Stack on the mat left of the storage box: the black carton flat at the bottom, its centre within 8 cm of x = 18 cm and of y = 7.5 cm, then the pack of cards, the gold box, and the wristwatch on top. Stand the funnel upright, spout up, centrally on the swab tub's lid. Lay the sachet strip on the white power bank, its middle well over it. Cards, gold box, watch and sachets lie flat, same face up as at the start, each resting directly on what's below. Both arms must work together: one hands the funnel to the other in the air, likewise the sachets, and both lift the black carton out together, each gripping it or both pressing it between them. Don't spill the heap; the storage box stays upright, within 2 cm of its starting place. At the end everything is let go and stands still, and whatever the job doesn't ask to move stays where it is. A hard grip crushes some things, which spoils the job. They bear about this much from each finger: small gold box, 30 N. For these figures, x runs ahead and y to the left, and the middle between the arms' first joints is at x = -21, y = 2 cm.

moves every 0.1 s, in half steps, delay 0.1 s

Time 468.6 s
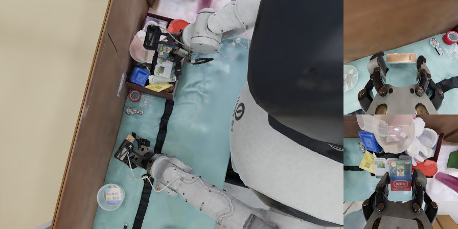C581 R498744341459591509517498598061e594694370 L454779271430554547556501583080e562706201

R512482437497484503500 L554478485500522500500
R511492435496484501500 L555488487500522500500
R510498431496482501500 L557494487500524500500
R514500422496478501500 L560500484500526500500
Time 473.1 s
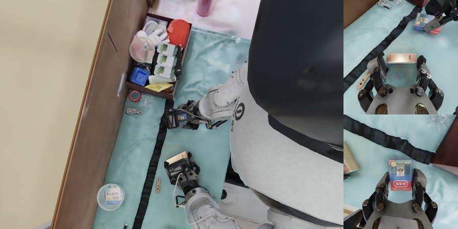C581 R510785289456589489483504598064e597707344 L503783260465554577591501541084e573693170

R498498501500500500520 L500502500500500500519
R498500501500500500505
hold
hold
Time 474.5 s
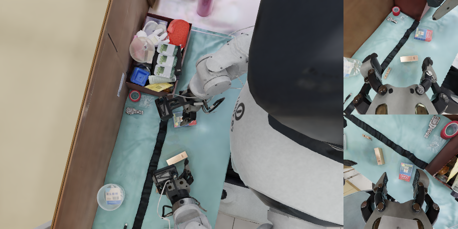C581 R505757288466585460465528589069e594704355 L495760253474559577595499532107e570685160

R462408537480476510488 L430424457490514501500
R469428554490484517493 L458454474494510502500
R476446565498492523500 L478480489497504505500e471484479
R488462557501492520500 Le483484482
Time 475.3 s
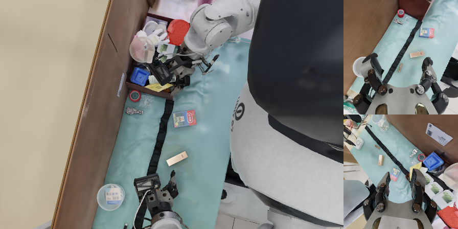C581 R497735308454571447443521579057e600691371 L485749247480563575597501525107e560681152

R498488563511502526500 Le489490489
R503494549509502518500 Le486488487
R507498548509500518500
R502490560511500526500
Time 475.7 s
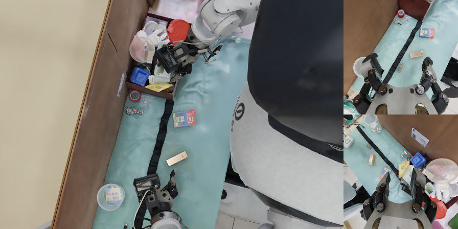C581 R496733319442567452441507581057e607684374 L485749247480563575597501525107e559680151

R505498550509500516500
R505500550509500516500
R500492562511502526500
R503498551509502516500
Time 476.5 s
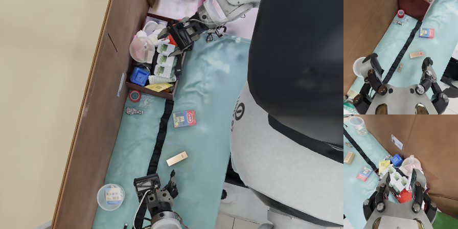C581 R494729339424551461444478580057e618675374 L485749247480563575597501525107e558680151

R492500517502502508500 Le492494494
R482498509502500508500 Le492494494
R481496505502500508500
R483496505503500505500
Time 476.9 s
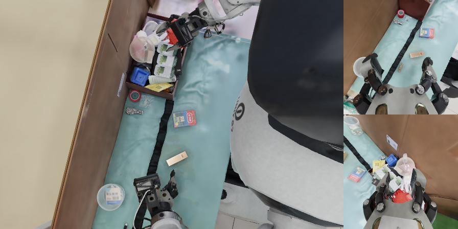C581 R492729343420547463447472580057e619676373 L485749247480563575597501525107e558679150

R486498502503500503500
R488500503501500504500
R490500503
R490498503501500504500
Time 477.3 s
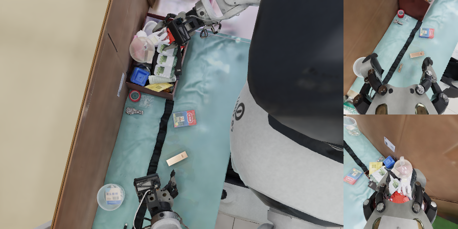C581 R489729344419545463447470579057e617677373 L485749247480563575597501525107e558679150

R490498503
R492500502501500504500
hold
hold
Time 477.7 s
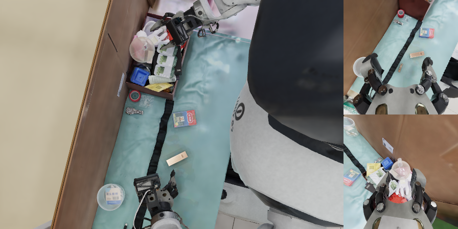C581 R488728344418544464448468579057e616678373 L485749247480563575597501525107e558679150

hold
hold
R490502492
R479502485498500501500
R465502476495500503500
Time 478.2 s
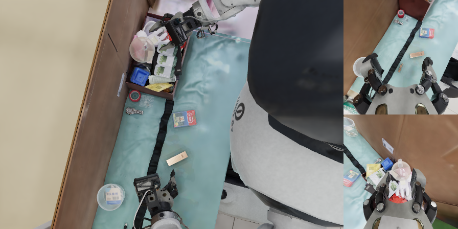C581 R486729343418543463448468579057e614681372 L485749247480563575597501525107e558679150

R455502473495500505500
R458500474
R463496479
R480496489
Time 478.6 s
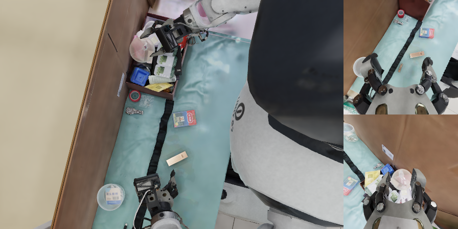C581 R479729338417541463449469580057e610686371 L485749247480563575597501525107e558679150

R493498498
R500502500498500501494
R500502500498500501494
R499502498500500500488
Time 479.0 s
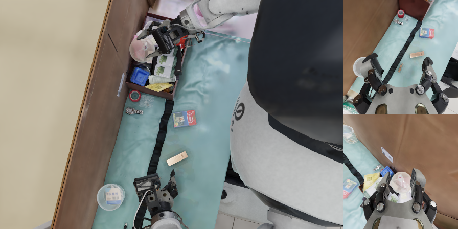C581 R477729337416540462449469580054e608687371 L485749247480563575597501525107e558679150

R501500498500498500488
R500500500500500500488
R500498500500500500488
R500500500500500500488
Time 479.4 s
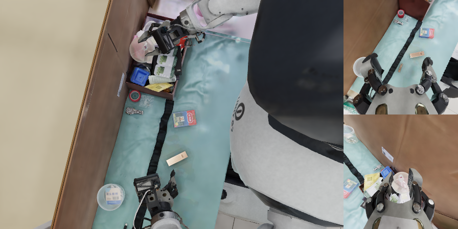C581 R477729337417540462449469580036e608687371 L485749247480563575597501525107e558679150

R500500500500500500488
R500500500500500500488
R500500500500500500488
R500500500500500500488
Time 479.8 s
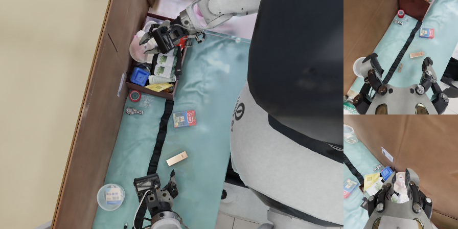C581 R477729337417540462449469580022e608687371 L485749247480563575597501525107e558679150

R500500500500500500489
R500500500500500500491
R500500500500500500492
R500500500500500500495
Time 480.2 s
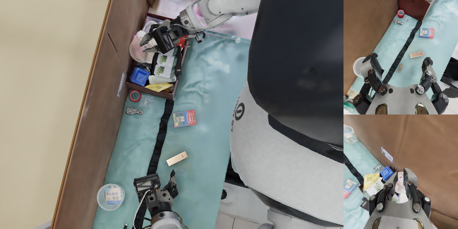C581 R477729337416540462449469580014e608687371 L485749247480563575597501525107e558679150

R500500500500500500495
R505486495500500500504 L499500504502498501500
R508470492 L500502508506498500500
R514454474497492495500 L501504512509498502500
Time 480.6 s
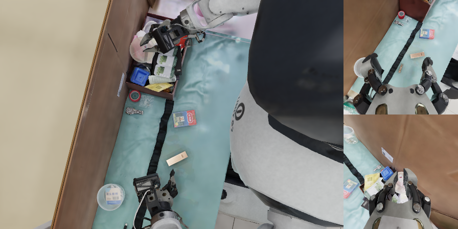C581 R477727337416540462449469580014e608687371 L485748247479562576597501525107e558679150

R516448460495484491500 L499506511509498504500
R509460471499488496500 L500504508506498500500
R503482464496482493500 L500504508506498500500
R504494445491472484500 L497502513509496504500
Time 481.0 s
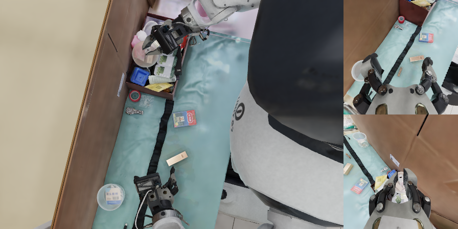C581 R481719328424544451438476575014e606684375 L484748250478556580596501526107e559681152

R500494440491468484500 L497504513511496503500
R498494440491468484500 L500506515511498503500
R497500436491470484500 L499506513511498503500
R494500433491472488500e437532490 L499504513511496501500
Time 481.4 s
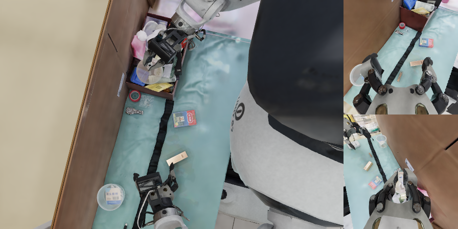C581 R483719317442548434422489561014e597686377 L484747253475549583596502528107e560683154

R495500450494482491500e456526489 L500504508506496500500
R493504450496488493500 L500504508504498501500
R493510438496486493500 L500504508505498503500
R495512427494486493500 L498504509507498502500
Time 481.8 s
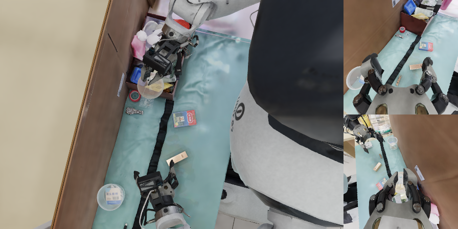C581 R483720305455549425413497550014e588691375 L483747255472544585595501530107e561684155

R494506454497492497500 L500504506
R493510452 L500504506504500501500
R491520442500498500500 L500502508507498502500
R493524427 L500504508507498502500
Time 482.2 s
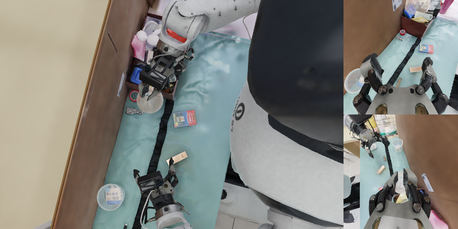C581 R482723294460549422411500546014e582696370 L483747257471540587595501531107e562685157

R492514455 L502504506
R494514454 L500504506504498501500
R489522445 L498504509507498502500
R494524431 L500506508506498500500
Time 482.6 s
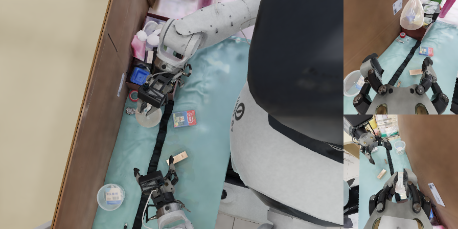C581 R480728281461549422411500545014e578701363 L483747259469535589595501532107e562687158

R494514454 L499504504
R494512462 L499502504502498501500
R493512467 L500502506505498503500
R496512464 L502504506
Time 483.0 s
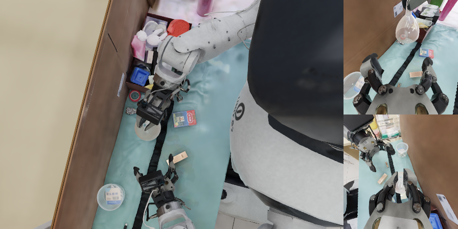C581 R479730273461549422411500545014e576705357 L483747260468532589594501533107e562688159

R495510472 L499504502
R494506479 L499502502502500499500
R496504485
R496504486 L501504502
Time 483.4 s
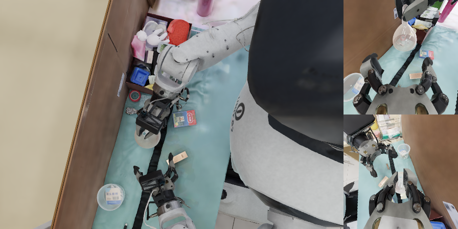C581 R479732268461549422411501545014e574706354 L482747261468531590594501533107e562688160

R497504488 L501502502502500501500
R495504491
R496504493 L501504502
R495502491
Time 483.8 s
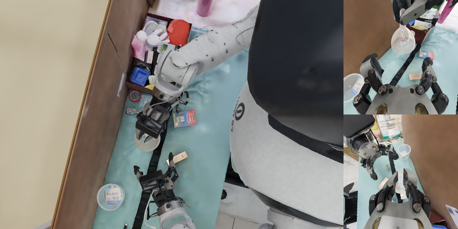C581 R479733265461549422411501545014e574707352 L483747261468530590594501533107e562689160

R497502490
R497502495
R498500501
hold
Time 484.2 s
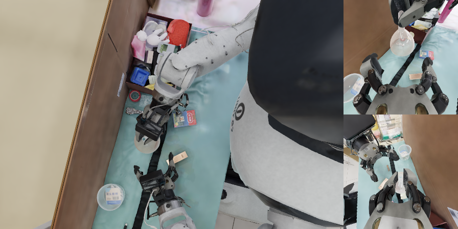C581 R478734264461549422411501545014e573707351 L483747261468530590594501533107e562689160

hold
L497498513501498498500
L494498524
L488494540501500496500
L483492550500500494500
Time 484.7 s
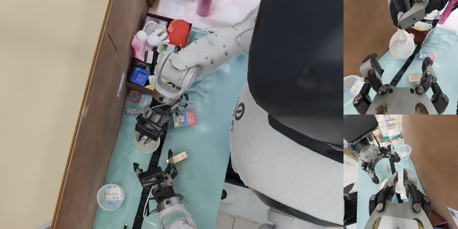C581 R478733264461549422411501545014e573707351 L482747264468530590594499534107e562691162

L483492552
L487494543
L488498532
L493500519
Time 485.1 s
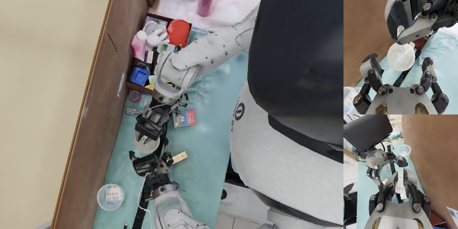C581 R478733264461549422411500545014e573707351 L478746274468530590594497534107e559695168

L493500514
L493502514
L494500516
L495500514
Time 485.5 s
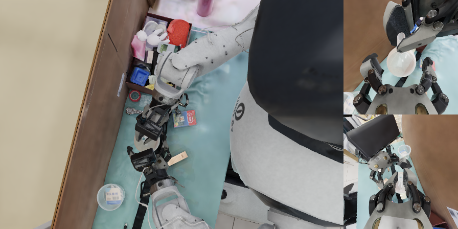C581 R478733264461549422411501545014e573707351 L477746277468530590594497534107e558697170

L495502512
L495502512
L495502512
L496500509
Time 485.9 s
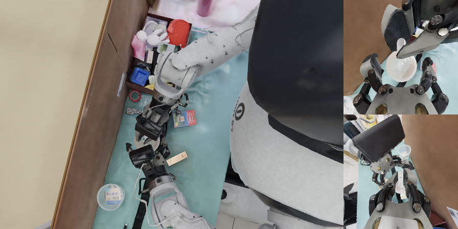C581 R478733264461549422411501545014e573707351 L476746279468530590594497534107e557698172

L499500504
hold
L500502500500500500494
L500502500500500500494
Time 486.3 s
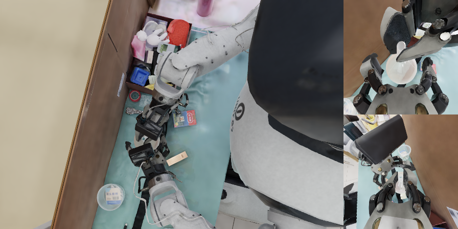C581 R478733264461549422411501545014e573707351 L476746280468530590594497534106e557699173

L500500500500500500488
L500500500500500500488
L500500500500500500488
L500500500500500500488
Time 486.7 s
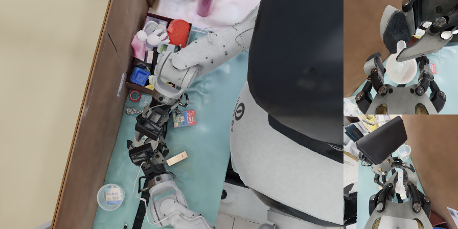C581 R478733264461549422411501545014e573707351 L476747280468530590594497534091e557699173

L500500500500500500488
L500500500500500500488
L500500500500500500488
L500500500500500500494
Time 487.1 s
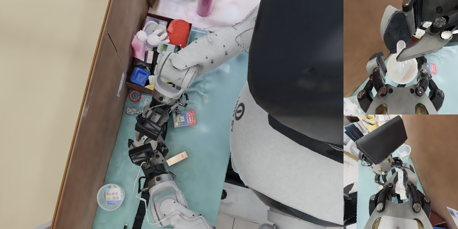C581 R478733264461549422411501545013e573707351 L476747280468530590594497534083e557699173

L500500500500500500494
L500500500500500500494
L500500500500500500504
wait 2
R500500500499500498532
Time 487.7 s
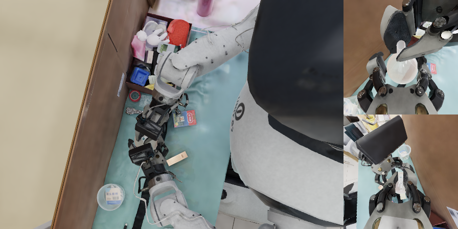C581 R478733264461549422411501545013e573707351 L476747280468530590594497534083e557699173

R500500500499500498532
R498502501500500500523
R500502500500500500507
hold
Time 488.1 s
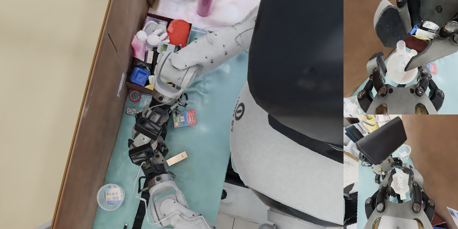C581 R478733264461549422411501545044e573707351 L476747280468530590594497534083e557699173

hold
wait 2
R512494520
R524484541
R529484561506498498534 L494500491500498500500
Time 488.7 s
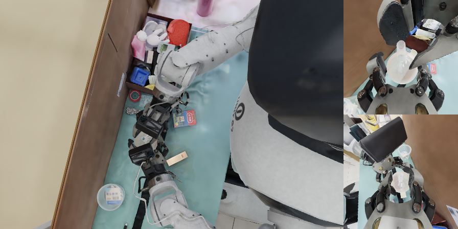C581 R480732268461549422411501545045e575706354 L476747280468530590594497534083e557698172

R530486564512496497534 L487500483500494500500
R527486567515498496523 L484502478500490500500
R524492566523496492506 L472504464500484500500
R521498569530492490500 L462502450501478502500
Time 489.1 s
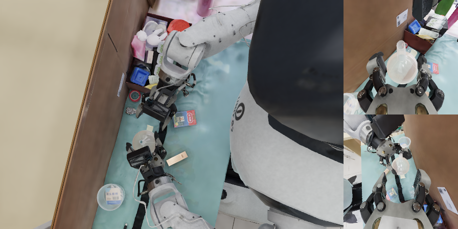C581 R486730280465557425410501543078e578702362 L473747276464531588592497539083e558698172

R513498565533490491500 L456504444501474502500
R507498558535490491500e468484519 L458506443500474500500
R508500552534490489500e463484516 L458506445500474500500
R507498550532490489500 L458506443501474502500
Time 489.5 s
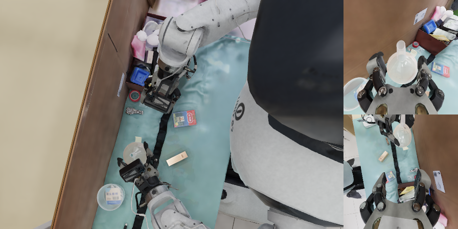C581 R490731293477576440407500537078e573697368 L463748265448530580584499554083e561697172

R508502554533490491500 L458506443501474502500
R508502554533492491500 L455508442498476501500
R510502553534492489500e452454536 L456506444500476500500
R510502553534490489500e448448537 L455506442500474500500
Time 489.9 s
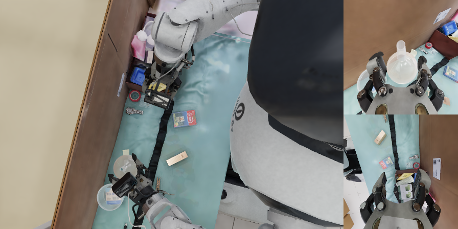C581 R493732303487590458405501530078e565692372 L454749254435530570573500568083e563697173

R506504561536490488500 L459510441500476500500
R507504556534490489500 L459514439499478502500
R506506561534490489500 L459518439499484502500
R506508559532492489500e449410533 L465518447500490500500
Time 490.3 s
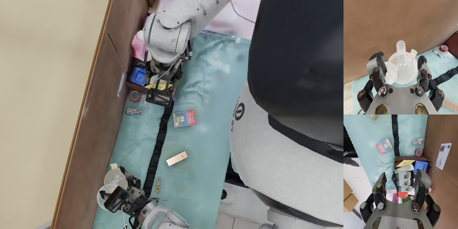C581 R495734314498598480403503523078e555680379 L445751242425529559562501579083e564698174

R501506543523496494500 L474514459500494500500
R498514530514498498500 L482510472
R500524523510498497500e489478505 L485510477
R503526520507498496500e488472508 L488510478
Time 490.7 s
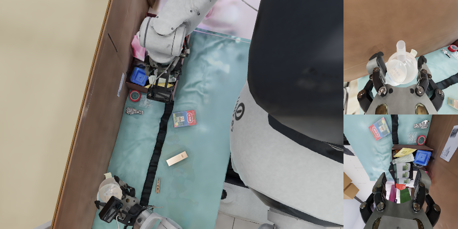C581 R496736322503600494402504521078e549670383 L440754234423529556559501581083e561699174

R499518519506500498500 L489508482
R500516515504500499500 L492506486
R501514510504500499500 L492502488
R500512508e487472506 L493502489
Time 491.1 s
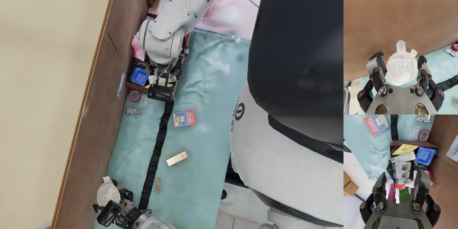C581 R496740325505600497402505520078e547667383 L439755232423529556559501581083e559699174

R502510508e485464506 L493502489
R497506513504498501500 L495502489
R499508511 L495502491
R500510506504500499500 L494502491
